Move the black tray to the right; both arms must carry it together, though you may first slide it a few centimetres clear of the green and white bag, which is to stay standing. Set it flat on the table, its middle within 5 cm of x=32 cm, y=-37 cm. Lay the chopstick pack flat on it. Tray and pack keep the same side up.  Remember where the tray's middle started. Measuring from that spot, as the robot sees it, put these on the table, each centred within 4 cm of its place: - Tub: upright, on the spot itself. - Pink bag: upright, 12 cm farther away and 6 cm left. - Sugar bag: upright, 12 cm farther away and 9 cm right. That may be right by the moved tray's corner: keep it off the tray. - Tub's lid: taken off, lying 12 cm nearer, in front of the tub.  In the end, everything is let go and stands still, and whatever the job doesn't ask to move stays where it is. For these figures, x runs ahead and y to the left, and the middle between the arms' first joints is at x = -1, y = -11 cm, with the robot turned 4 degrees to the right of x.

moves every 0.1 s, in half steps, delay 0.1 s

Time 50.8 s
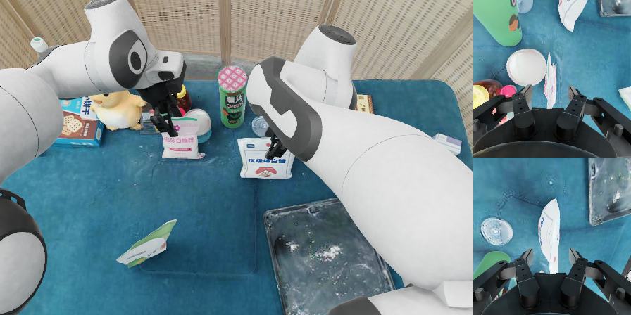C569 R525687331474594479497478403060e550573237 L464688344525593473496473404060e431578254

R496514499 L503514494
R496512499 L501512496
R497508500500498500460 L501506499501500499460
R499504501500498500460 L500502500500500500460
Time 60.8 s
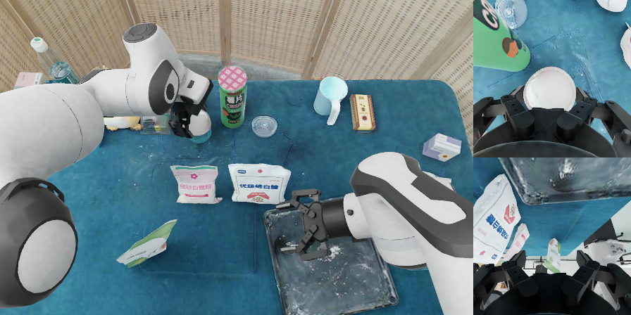C569 R529681279420560494507501400085e563554203 L475703354522597491461500408079e436584259

L499500499500500500460
L500500500500500500460
L500500500500500500460
hold
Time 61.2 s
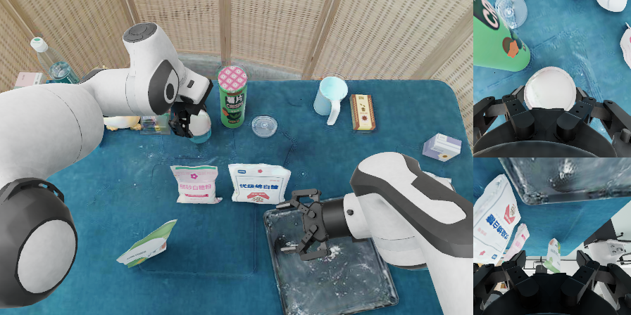C569 R529681279420560494507501400085e563554203 L475703354522597491461500408079e436583258

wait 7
L501476496
L501452493
L503428489
L503426489499498499490
L503446489
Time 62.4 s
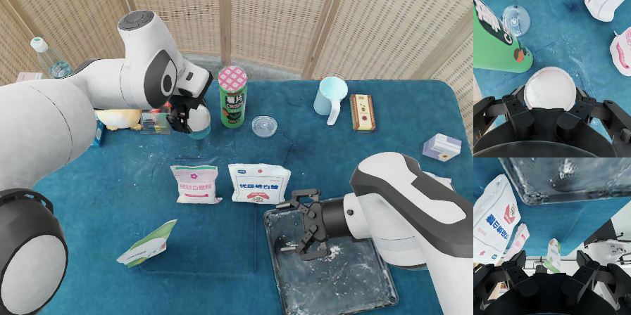C569 R529681279420560494507501400085e563554203 L476690352522597491461500408079e436578254

L503448489499496499490
L504440484499492499490
L504426484500492500490
L503454489
